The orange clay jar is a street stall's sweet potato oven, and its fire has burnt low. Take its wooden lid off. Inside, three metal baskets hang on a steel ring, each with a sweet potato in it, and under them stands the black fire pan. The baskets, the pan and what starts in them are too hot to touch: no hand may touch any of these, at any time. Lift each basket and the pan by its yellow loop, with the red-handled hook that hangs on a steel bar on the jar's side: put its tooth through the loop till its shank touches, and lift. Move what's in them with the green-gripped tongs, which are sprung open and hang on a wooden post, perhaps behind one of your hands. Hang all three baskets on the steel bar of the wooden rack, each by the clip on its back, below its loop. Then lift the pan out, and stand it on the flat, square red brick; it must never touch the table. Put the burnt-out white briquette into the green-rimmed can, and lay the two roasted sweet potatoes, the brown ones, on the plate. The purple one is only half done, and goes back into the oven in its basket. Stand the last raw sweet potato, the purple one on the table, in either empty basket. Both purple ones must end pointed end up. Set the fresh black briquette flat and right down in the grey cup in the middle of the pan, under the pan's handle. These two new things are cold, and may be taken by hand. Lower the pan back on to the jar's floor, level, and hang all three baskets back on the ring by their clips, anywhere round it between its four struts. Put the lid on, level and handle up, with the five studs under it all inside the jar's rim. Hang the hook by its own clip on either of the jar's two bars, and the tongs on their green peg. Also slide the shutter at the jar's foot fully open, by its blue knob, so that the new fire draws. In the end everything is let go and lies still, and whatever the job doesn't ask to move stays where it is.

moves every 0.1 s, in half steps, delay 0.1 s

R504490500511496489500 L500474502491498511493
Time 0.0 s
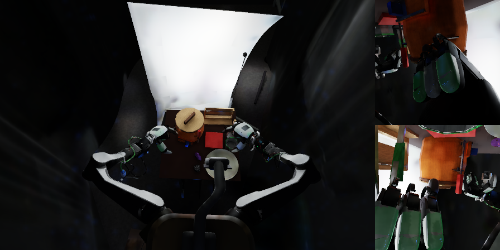C560 R550787387412540474538525411094 L469788386588541476527497596097

R506482498523492481500 L498448506479494519493
R506472498527490478500 L499428516483488523490
R506470498527490476500 L494428528489482525492
R508472496527490476500 L508440530491478525490
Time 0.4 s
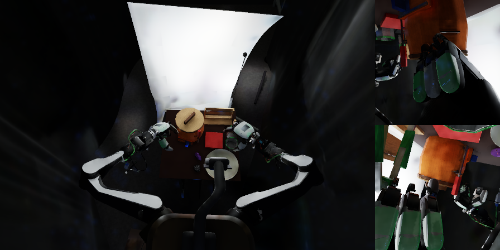C560 R552784388422558478548533419094 L470779387582551475521514597088

R508474496527490476500 L524452533491476525493
R508474496527490476500 L528466536496478530492
R506474496527490476500 L536474530494476526495
R508474496527490476500 L540480530494476526493
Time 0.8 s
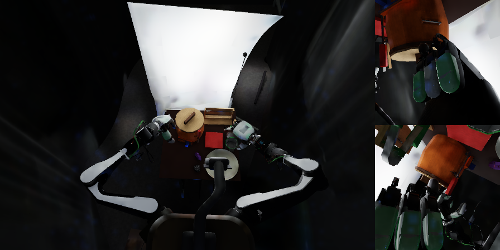C560 R554779388435575486559539430094 L471773393576564487499521598079

R508474494525490477500 L540484532494476528495
R508474494525492477500 L544486537496476528492
R508474496527492476500 L548488539496476528494
R508476496527490476500 L552488541494478528492
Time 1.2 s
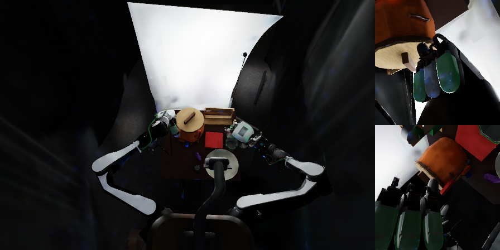C560 R557775387450586498570540441094 L476771400563577498476523594071

R508476494527490476500 L554488541494478528494
R506476494527490476500 L557486543496476526492
R506478494525490477500 L556488541496474526495
R506480494525490477500 L556492541496474528493
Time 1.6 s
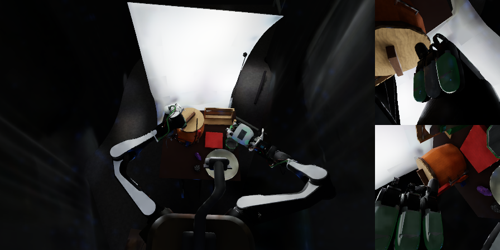C560 R559770387466593513581536453094 L482769409548588505455520587063

R508480494525492475500 L556494541494474528494
R508480492525492475500 L554494535495476524493
R508480492525490475500 L554494529495478520495
R508480494525490475500 L543496522497484516500
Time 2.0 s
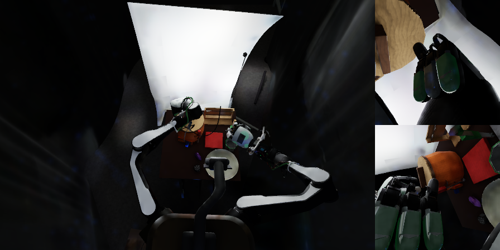C560 R561766387482594530589528465094 L488768417532594510437513576056

R508480496525490475500 L535496514499490510500
R506480494523490475500 L524498505498494506500
R508482494523490475500 L514498503498494506500
R508480494525490475500 L506498502498496504500
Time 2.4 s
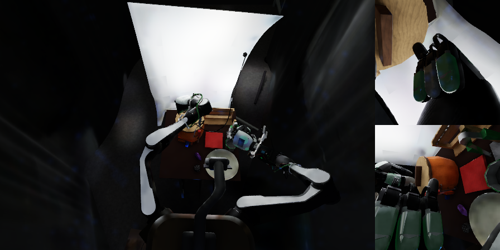C560 R563761387497589546595517475094 L492767419526596511432510573055

R508482496525490475500 L506500502500498504500
R506482494523490475500
R508482494523490475500
R504490496513494485500
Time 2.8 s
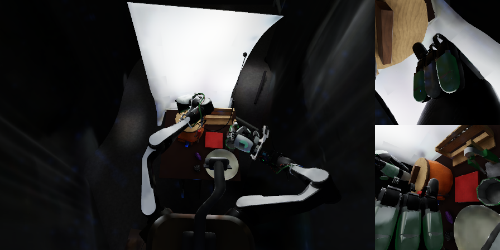C560 R565757387509578562599502483094 L493767420525596512432509572055

R504494496509496487500
R502490498513494485500
R504490498515494485500
R504490498513494485500
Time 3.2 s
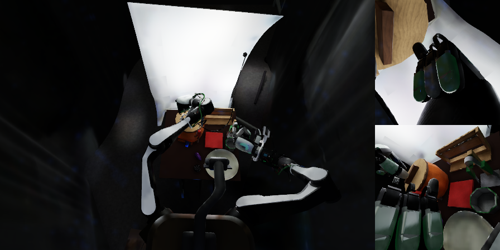C560 R566754387514570570599493487094 L493767419524596512431509572055

R506494498511496485500
R504494498508496492500
R502500498502498496500
R500498498504498496500
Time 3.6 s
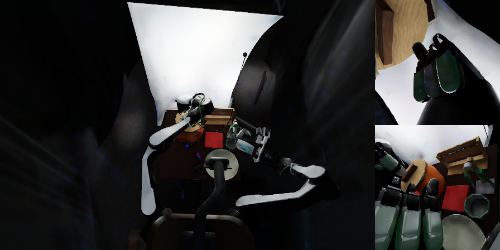C560 R567753386517565574599488488094 L493767419524596512431509572055

R498498498504498496500
R498500498502498496500
hold
hold
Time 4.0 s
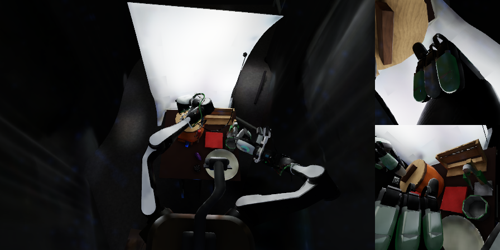C560 R568752386518563576598486489094 L493767419524596512431509572055

hold
R496502498
hold
L502512500
L504522498
L504524498
L504522498
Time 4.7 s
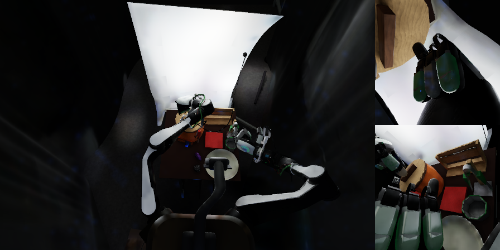C560 R568752386518563576598485489094 L493770419524597511431508572055

L504518500
L504516500
L504514500
L504512498
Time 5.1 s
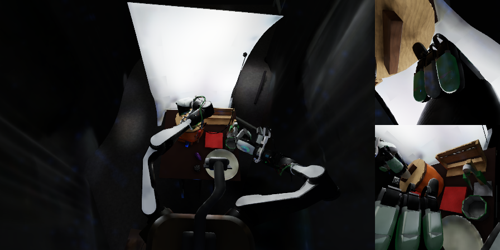C560 R568752386518563576598485489094 L493773419524596511431508572055

L504510500
L502508500
L502506500
L502504500
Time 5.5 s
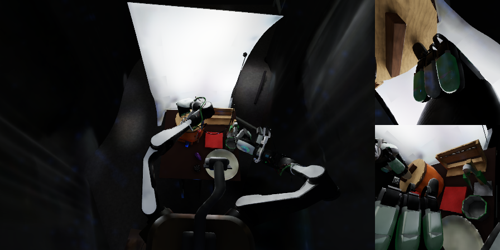C560 R568752386518563576598485489094 L493774419523597512431508572055

L502504500500500498460
L502504500500500498460
L502502500500500498460
L500500500500500498476
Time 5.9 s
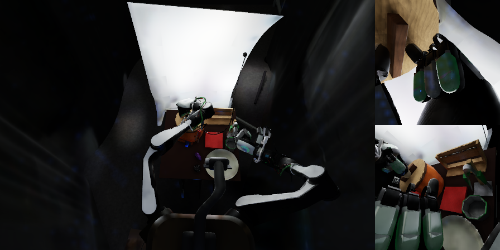C560 R568752386518563576598485489094 L494775419524596511431509572014

L500500500500500500490
L502500500500500500490
L502500500500500500490
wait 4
L498478500
L496456498
L489440481500506498490
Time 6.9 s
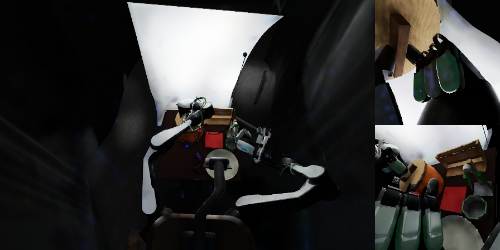C560 R568752386518563576598485489094 L494773418524597510431510572014

L484434467502514498490
L469450450502518498490
L458464440502520500490
L459478450500514500490
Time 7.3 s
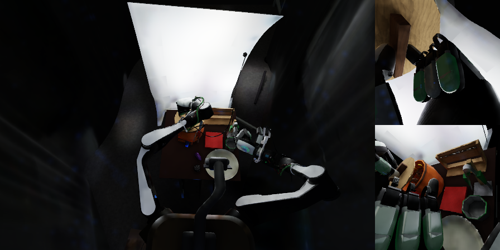C560 R568752386518563576598485489094 L492763409526596508441510580014

L459486448500516500490
L459492442502522500490
L458492432502526500490
L456498428500524500490
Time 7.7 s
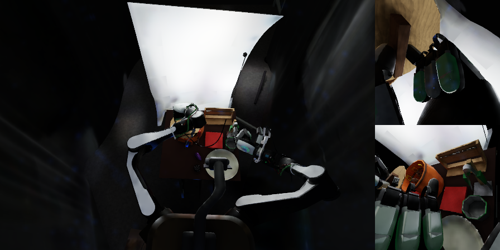C560 R568752386518563576598485489094 L486761398527596503453510588014

L456500430502522500490
L456504430502522500490
L467502456502512500490
L469514458502512498490
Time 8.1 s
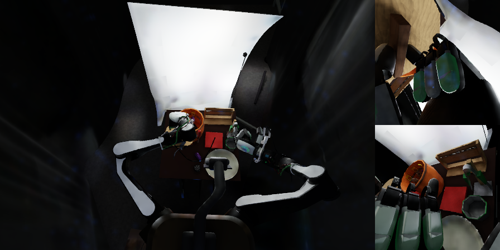C560 R568752386518563576598485489094 L480762385527596500465510593014

L469526452502518500490
L471532446500520500490
L471544454500520500490
L474556461502522500490
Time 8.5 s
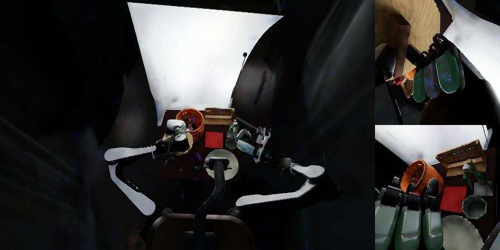C560 R568752386518563576598485489094 L476768377528596497478509597014

L476560463500520502490
L476566469498520502490
L481570479500520502490
L483576481500520502490
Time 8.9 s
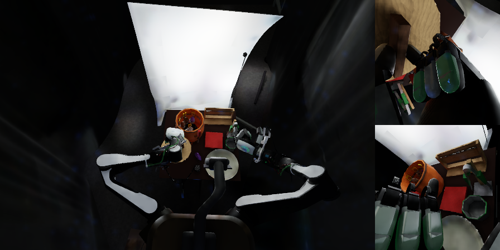C560 R568752386518563576598485489094 L474780372528596494493508599014

L485550485498514504490
L487548485498514504490
L492550492502514502490
L489554489498516502490
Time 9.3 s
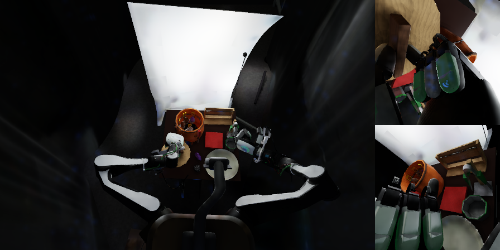C560 R568752386518563576598485489094 L473790370527596492503508600014

L487546489496512502490
L490534497500510502490
L492528496502508502490
L496524494500508502490
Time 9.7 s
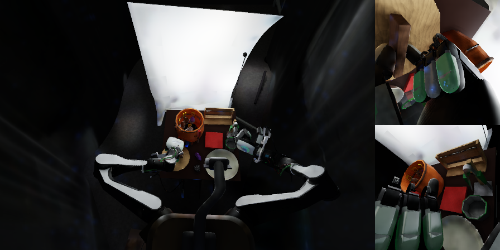C560 R568752386518563576598485489094 L472798368526596489510509599014

L498518494500508502490
L500510498
L498510500500504502490
L498512498500504500490
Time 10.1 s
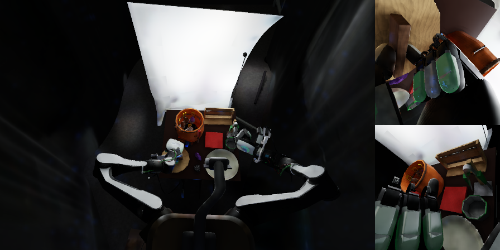C560 R568752386518563576598485489094 L471801368525596487514509599014

L500510498
L498506498
L498506500500504502490
L500504500
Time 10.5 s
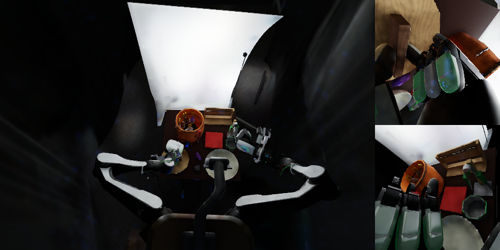C560 R568752386518563576598485489094 L471803367525596487515510598014

L500504500
hold
hold
hold
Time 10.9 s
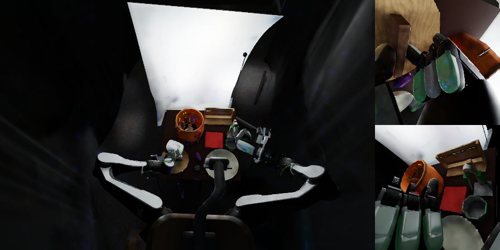C560 R568752386518563576598485489094 L471803367524596486516510598014

hold
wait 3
L500508500
L500514498
L498518498500500502490
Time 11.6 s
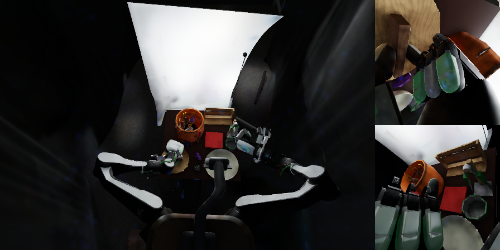C560 R568752386518563576598485489094 L471804367525596487516509598014

L498516498
L500516498
L500516498
L500514498
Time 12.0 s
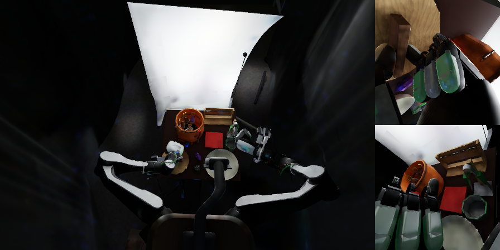C560 R568752386518563576598485489094 L471807367524596487516509598014

L498512500
L500508500
hold
hold
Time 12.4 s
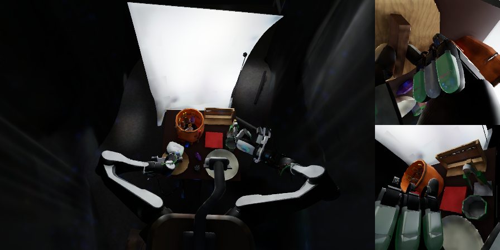C560 R568752386518563576598485489094 L471809367524596487516509598014

hold
L498500502502500502521
L498500500502500502521
L500500500500500500516
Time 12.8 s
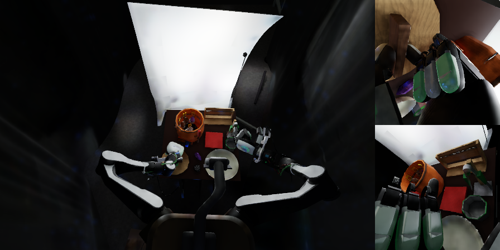C560 R568752386518563576598485489094 L471808367523597488516508598019

L500502498498500500510
L500500498500500500507
L500500500500500500506
L500500500500500500505
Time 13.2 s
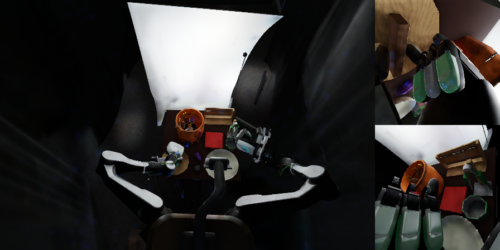C560 R568752386518563576598485489094 L471809367524596488516509598025

L500500500500500500505
L500500500500500500505
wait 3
L502470500
L504440500
L512428507504508508505
L513432513511514515505
